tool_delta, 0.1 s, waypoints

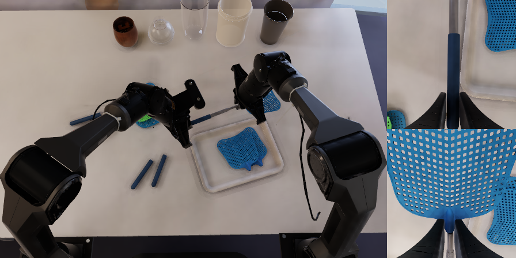R 132 776 389, -16 98 9, 39 14 -91, 9. L -17 776 328, 36 92 13, 38 -2 -92, 13. Camera 858, 0 93 38, 100 0 0

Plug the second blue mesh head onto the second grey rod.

R500500500500500500491 L507500501500500500487
